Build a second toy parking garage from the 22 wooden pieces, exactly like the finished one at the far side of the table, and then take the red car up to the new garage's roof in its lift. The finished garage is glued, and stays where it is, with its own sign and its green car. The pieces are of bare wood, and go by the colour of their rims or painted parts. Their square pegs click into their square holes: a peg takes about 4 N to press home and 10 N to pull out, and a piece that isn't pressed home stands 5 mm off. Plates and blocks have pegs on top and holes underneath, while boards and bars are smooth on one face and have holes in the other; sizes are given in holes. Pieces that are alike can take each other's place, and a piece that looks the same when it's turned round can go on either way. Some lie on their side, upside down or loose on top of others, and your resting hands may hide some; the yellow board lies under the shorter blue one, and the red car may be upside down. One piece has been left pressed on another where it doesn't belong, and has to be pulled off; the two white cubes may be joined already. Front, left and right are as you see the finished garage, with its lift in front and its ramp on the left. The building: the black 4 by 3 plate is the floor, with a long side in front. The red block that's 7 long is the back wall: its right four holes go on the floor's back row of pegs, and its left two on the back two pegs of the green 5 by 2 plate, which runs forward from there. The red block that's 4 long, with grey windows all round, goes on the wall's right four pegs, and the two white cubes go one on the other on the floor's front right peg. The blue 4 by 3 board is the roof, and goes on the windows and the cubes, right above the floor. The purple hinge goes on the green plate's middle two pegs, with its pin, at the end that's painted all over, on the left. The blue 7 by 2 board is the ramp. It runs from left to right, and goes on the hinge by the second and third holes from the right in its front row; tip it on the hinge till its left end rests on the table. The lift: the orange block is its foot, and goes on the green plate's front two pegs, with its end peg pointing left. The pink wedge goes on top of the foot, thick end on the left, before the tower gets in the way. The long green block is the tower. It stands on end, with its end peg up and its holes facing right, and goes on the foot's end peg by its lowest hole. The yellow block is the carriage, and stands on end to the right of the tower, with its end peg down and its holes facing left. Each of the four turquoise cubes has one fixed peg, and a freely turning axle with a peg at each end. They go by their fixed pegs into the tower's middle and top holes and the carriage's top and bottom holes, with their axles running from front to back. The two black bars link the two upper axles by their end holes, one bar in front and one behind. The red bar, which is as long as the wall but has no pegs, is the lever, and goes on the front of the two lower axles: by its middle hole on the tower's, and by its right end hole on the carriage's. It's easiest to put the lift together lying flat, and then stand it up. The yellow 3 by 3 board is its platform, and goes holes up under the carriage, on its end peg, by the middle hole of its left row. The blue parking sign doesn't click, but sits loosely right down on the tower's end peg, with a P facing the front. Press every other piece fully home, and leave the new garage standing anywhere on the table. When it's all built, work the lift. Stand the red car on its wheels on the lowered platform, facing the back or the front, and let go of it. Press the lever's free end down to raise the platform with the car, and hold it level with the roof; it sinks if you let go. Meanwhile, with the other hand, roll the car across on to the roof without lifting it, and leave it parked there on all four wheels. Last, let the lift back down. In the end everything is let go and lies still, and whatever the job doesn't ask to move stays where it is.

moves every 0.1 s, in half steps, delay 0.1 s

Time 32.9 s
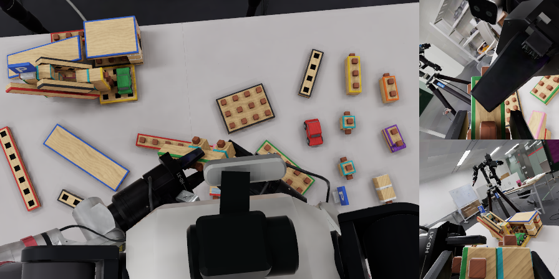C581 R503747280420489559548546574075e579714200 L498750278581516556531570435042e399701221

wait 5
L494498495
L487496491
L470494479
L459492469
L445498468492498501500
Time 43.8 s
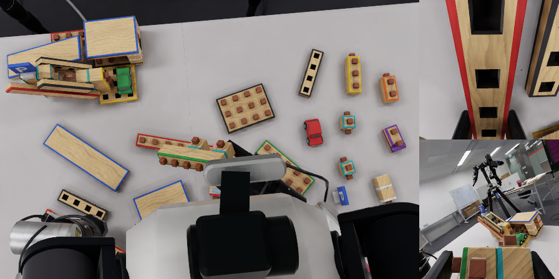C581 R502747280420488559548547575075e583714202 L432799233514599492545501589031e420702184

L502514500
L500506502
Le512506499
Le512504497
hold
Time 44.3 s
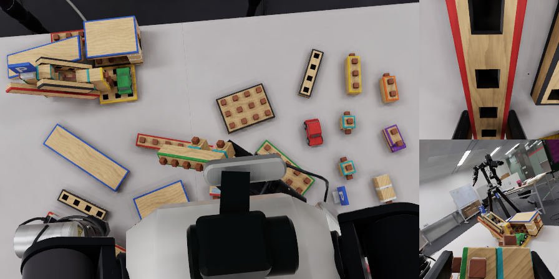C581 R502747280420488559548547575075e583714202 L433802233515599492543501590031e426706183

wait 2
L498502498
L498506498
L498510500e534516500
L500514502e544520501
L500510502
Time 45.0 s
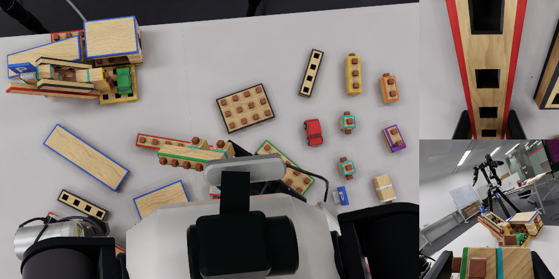C581 R502747280420488559548547575075e583714202 L432803232514599491544501590031e430707183

L500506502
hold
Le516506500
L500502500e518506500
hold
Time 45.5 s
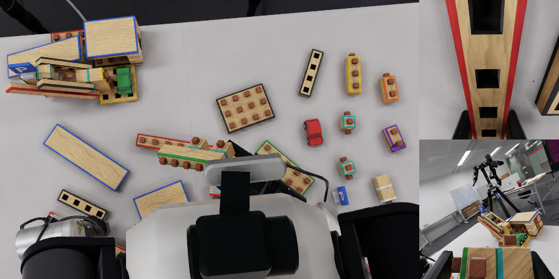C581 R502747280420488559548547575075e583714202 L432805232515599491543501590031e433709184

hold
hold
hold
hold
hold
hold
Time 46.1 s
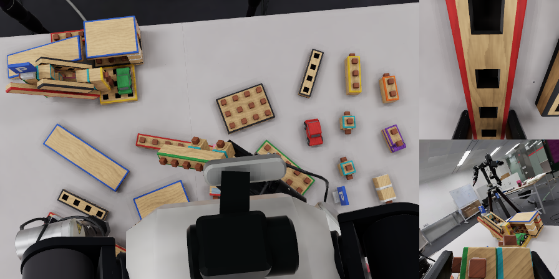C581 R502747280420488559548547575075e583714202 L432805232515599492543501590031e434710184

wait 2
L500502500
L500504500
hold
L500502502500500500514
L500500502500500500514
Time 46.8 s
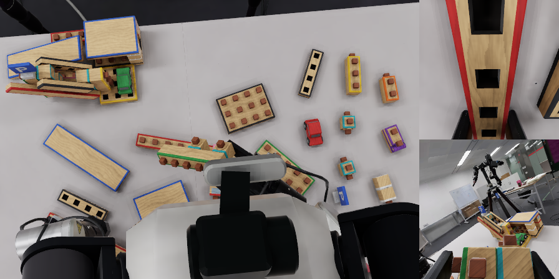C581 R502747280420488559548547575075e583714202 L432805232515599491543502590032e434710184

L502500500500500500512
hold
hold
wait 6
L498492502
L496484502
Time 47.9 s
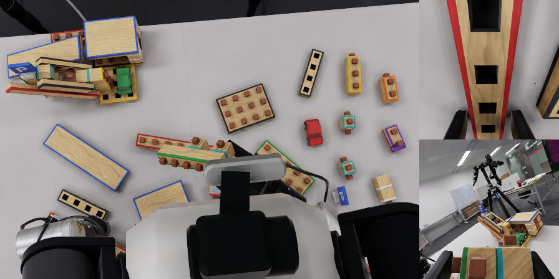C581 R502747280420488559548547575075e583714202 L432805232515599491543502590044e434710184

L494466503
L491450505502502500500
L496446516505518492500
L502446520506530485500
L513454534513550475507
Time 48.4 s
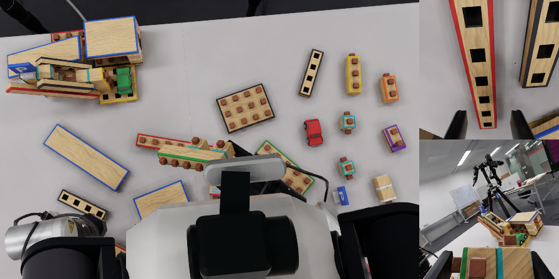C581 R502747280420488559548547575075e583714203 L432794234519598492550498586044e429706183

L522460543517564470507
R492504499500492498490 L525464547522568466512e404472548
R482508498498486496490e526510535 L525466547526570465509e401468558
R462516496499470492490 L523468545530570465512
R447520492497456488490 L527468547534568463509
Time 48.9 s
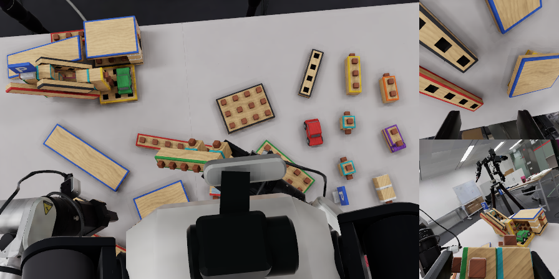C581 R501748280417490555545546576075e586715206 L439785244541591492582467546058e411701191

R436524495498446484490 L527468549540564464512
R428526492498440484490 L527466547542560462509e458488558
R428528494500440482490 L525466547544558462512e462488556
R428530492500440482490 L523468547548556465509
R434526493500444484490 L527466549554552464511
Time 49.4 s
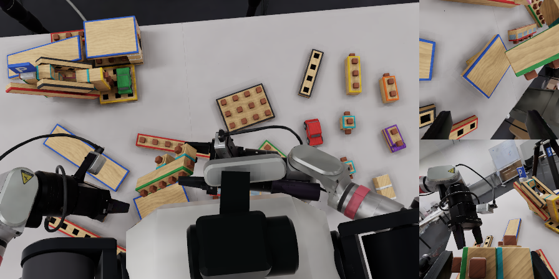C581 R482756277400506504506547588075e592719244 L447775257568573491568433469079e402700205

R440522496499450486490 L529466549556548464507e493508548
R458516496499464490490 L525468547554540466500e489502549
R472508499501478494490 L522472541550536469500
R488506497500490498490e477502512 L515480528535526478500
R494500499 L512486521524514486500
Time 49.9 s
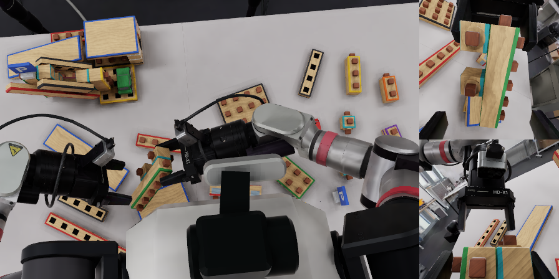C581 R472761276405515471481548586075e580717269 L454767268584553491525447419087e401703216

L503494512511506493500e488488517
L499498506e485484512
L496502502
hold
hold
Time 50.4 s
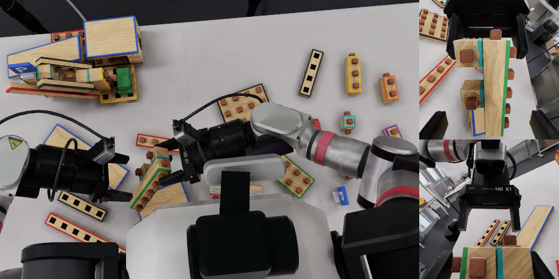C581 R471761276406515471481548586075e579717269 L456766270587549491518451415087e401703219

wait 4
L504502498
L510504499
L525512497502500502500
L535518496e495496506
L539518492e497498510
L537520492
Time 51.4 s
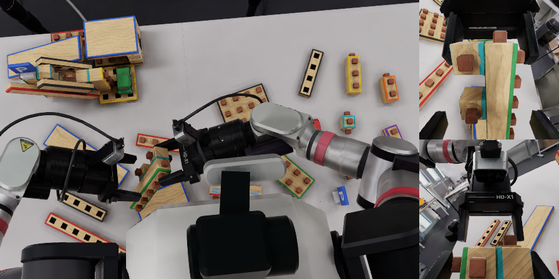C581 R471761276406515471481548586075e579717269 L460768270586550492520453414087e401703220

L535518496
L528514497
L516508498
L510504499
L504502500498500502460
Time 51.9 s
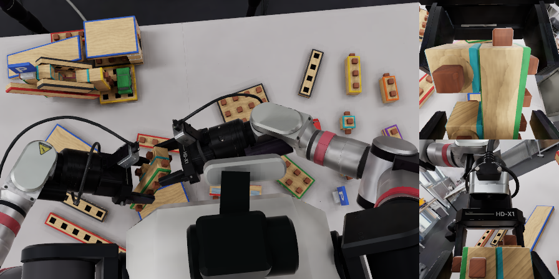C581 R471761276406515471481548586075e579717269 L467772269586550491519453414087e403705221

L504500500500500502460
L502500500500500500460
L502500500500500500460
L502500500500500500460
hold
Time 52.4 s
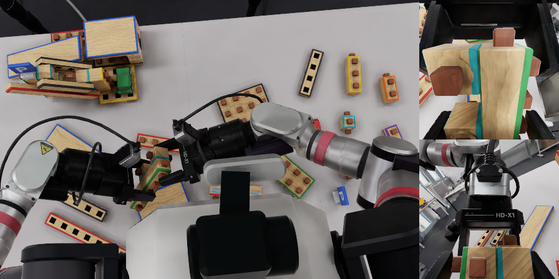C581 R471761276406515471481548586075e579717269 L467772269586551491520452414075e403705221

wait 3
R500500498500500500514
R500500498500500500512
R500500500500500500510
hold
hold
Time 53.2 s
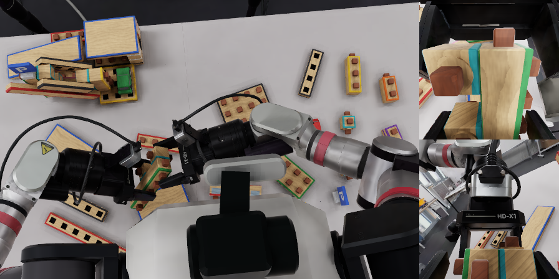C581 R471760276406515471481548586086e579717269 L467772269585551491520453414075e403705221

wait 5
R508498503
R515498506
R535494510 L498500500
R549492513
R564490523499502494500 L485506486497496514490
R573486530495504489500 L473512475491492525490
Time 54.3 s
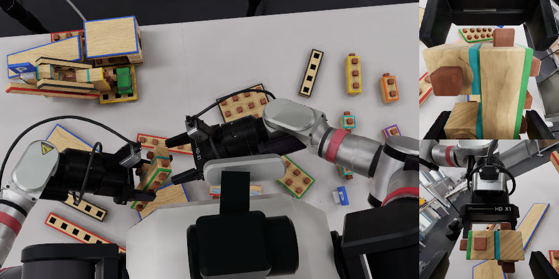C581 R479760279406516471481548586086e585714269 L467772268585553491521452415075e402704220

R588488542490508477500 L451522453486486539490
R597488549488510464500 L436530441485480551490
R605502555487514454493 L429532428484476557490
R608514558485518452493 L427532426484474559490
R612526558487522452491e548422517 L426532424488472559490
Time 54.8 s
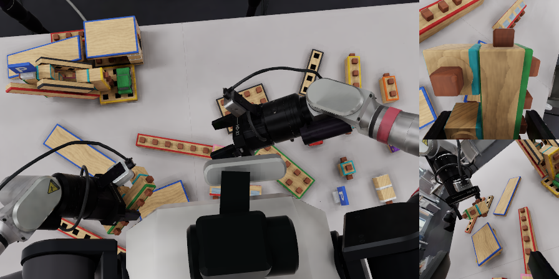C581 R501758289410537476503559581083e602699275 L454779257561579495552456427075e394692212

R612532560489524451494 L427530428492470557490
R612536560489528453492 L431530428496468556490
R610534562491530455494 L435532435498468552490
R612536560493532455491 L453530449500476538490
R614534564495534457494 L466528464499484528490
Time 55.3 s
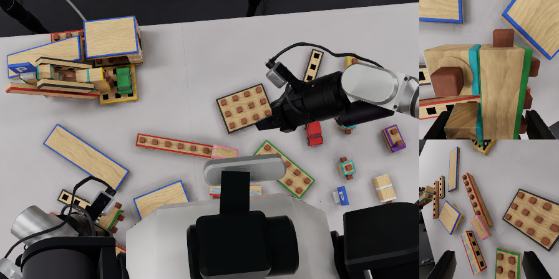C581 R534768307433573491553556564069e611679280 L433788237509600500587492452075e398688196

R614536562498536458492e505466509 L482520482500490516490
R614536562500538458494 L495514491500496504490
R614534560504540462491 L498506498
R614534564506540462494
R610542560508540465495
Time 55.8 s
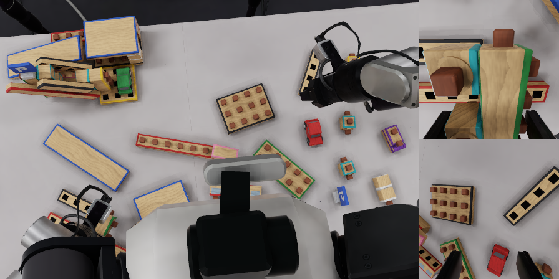C581 R564778323465593509588529536056e611672284 L430792234500600499591500458075e403691190

R604548559511538469500
R593554548511534473500e483540504
R582558543511530475500e480556498
R554548524506520485500
R535532516503514490500
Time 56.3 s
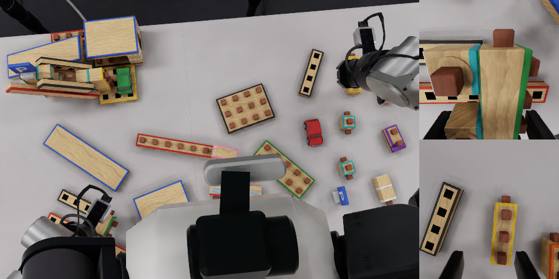C581 R588791337495597525600503507053e606677286 L430792234500600500591500458075e403691191

R515514508502508496500
R502504500
hold
hold
hold
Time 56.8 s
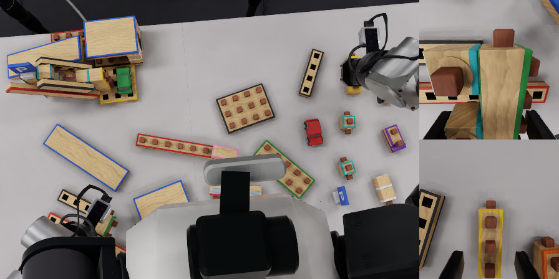C581 R591794338499596526600500502053e604681287 L430792234500600500591500458075e403691191

L500508502
L500514502
L504516500
L502514498
L502510498
L502506498
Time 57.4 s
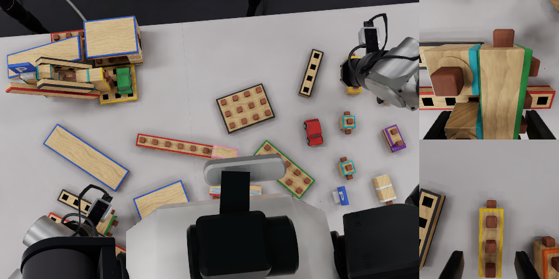C581 R591794338499597526600500502053e604681287 L429795234499600500591500458075e403692191

L502504500
hold
hold
L504502498
L504502498
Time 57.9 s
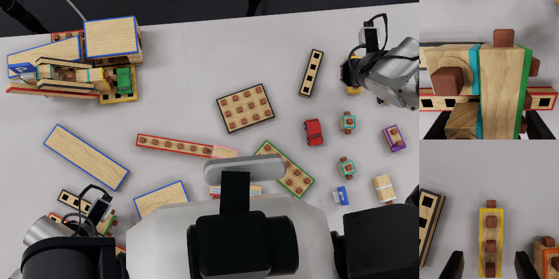C581 R591794338499597526600500502053e604680287 L429796234499600500591500458075e404693191

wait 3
L500502498
hold
L500502498
L500504498
L500504500
L500504500
L500504500
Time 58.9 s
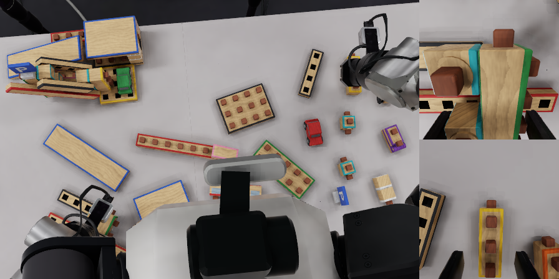C581 R591794338499597526600500502053e604680287 L430797234500600500591500458075e404693191

L500506500
L502506500
L502506500
L500506500
L500506500
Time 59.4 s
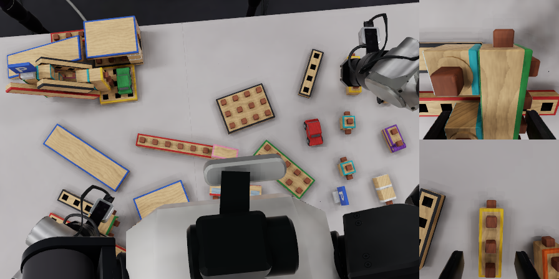C581 R591794338499597526600500502053e604680287 L430798234500600500591500458075e405694191

L500506500
L500504500
L500504500
L500504500
L500504500
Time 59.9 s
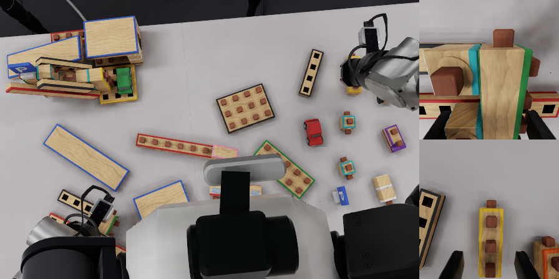C581 R591794338499597526600500502053e604681287 L430799234500600500591500458075e405695191

L500504500
hold
L500504500
L500506500
L500500500
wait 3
R502506500 L500500500500500500514
R502514500 L500500500500500500514
R500526502 L500490500500500500512
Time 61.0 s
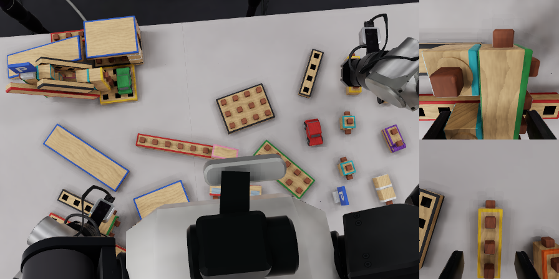C581 R592794338499596526600500502053e604682287 L430799234500600500591500458081e405695191

R499536506498502500500 L500480500
R499538508 L498460502
R497536510 L498446504
R499528508 L494438521
R498520504 L492436535
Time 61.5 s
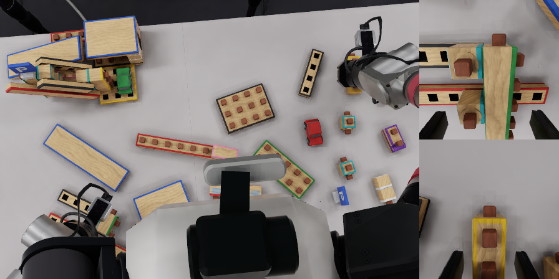C581 R592802340500597525600500502053e598689287 L430792235500600500591500458087e403691191

R500510502500500500460 L490440555
R498504500500500500460 L489442565
R500500500500500500463 L490458555
R498500500500500500470 L494472538
R498500500500500500470 L496486516
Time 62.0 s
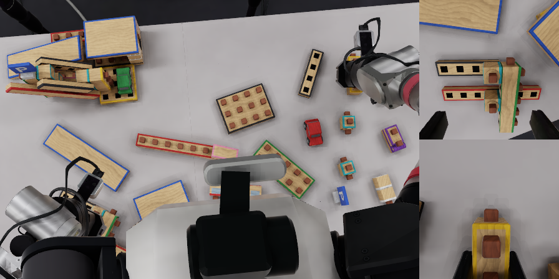C581 R592805340500597526600500502031e596692286 L428777247500600500591500458087e397688198

R498500500500500500470 L497496506e491494511
Le493494507
hold
hold
hold
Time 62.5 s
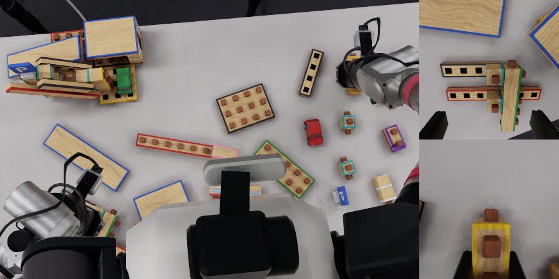C581 R592805340500597526600500501031e597691286 L428776249500600500591500458087e395687200

R500492500
R500486500
R503468494500492498490
R500454482498486498490
R497438457496468498490
R493432435494454495490
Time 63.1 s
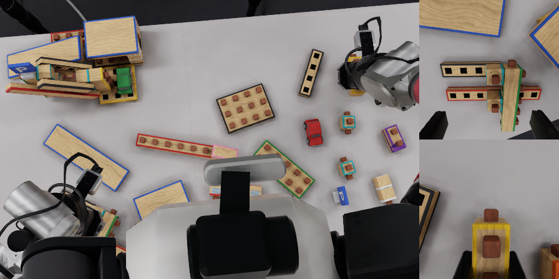C581 R591799338499597525600500506031e601685287 L428776249500600500591500457087e395687200

R491436411492440495490
R487440396490430495490e561440452
R488448386492426497490e558450444
R488456386494424499490
R488462382494422501490
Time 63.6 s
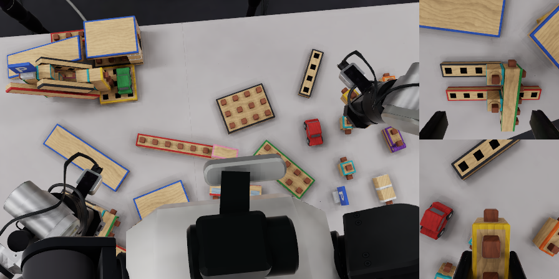C581 R588782311490598514574498567032e617666277 L428776249500600500591500458087e395687200

R486462382496422504490
R486466382497422506490e530464449
R485470380499420508490e528472447
R488486384501426508490
R488500390501430510490
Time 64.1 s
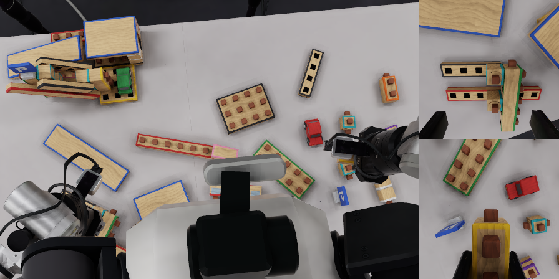C581 R583773280480598500508501600032e625657266 L428776249500600500591500458087e395687200

R493512413499446508490
R497520437499462506490
R497518470502480504490
R501514488e505516488
R502508500e505510488
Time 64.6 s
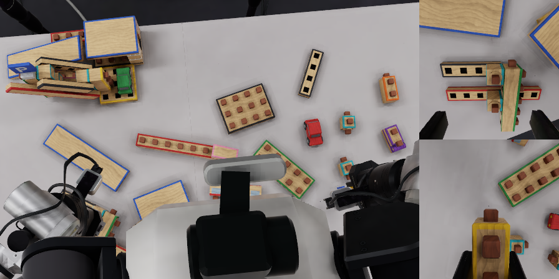C581 R581776263475597493471500596032e626658264 L428776249500600500591500458087e395687200

R504504498
hold
hold
hold
R499508508
R496514516
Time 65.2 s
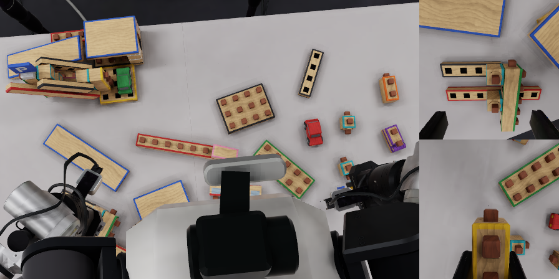C581 R582777263475597493471500596032e626660263 L428776249500600500591500458087e395687200

R491524531
R488534541
R485538547
R487538547
R488538539
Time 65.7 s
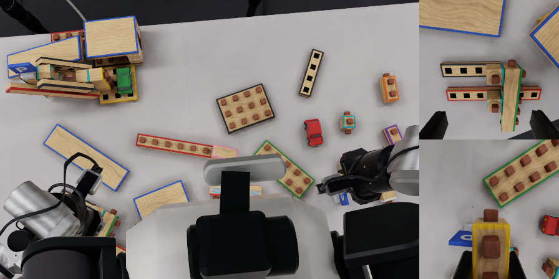C581 R579785272475597493471500596032e623667268 L428776249500600500591500458087e395687200

R491536531e487538511
R496526516e492528501
R500518504
R500512500
R500510498
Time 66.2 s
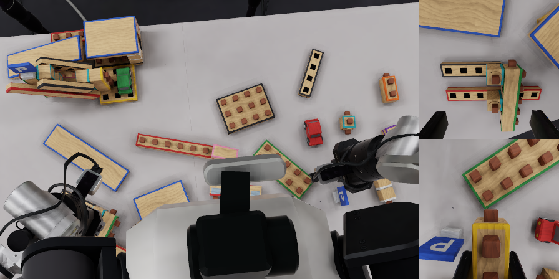C581 R577792278475597493471499596032e620674271 L428776249500600500591500458087e395687200

R500508498
R500506498
hold
hold
hold
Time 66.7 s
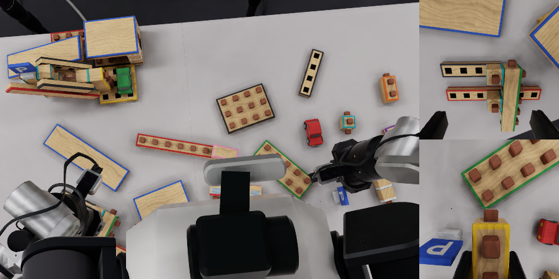C581 R577793278475597493471499596032e620675271 L428776249500600500591500458087e395687200

R502502498
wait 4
R498502500
hold
R500502500
R500504500
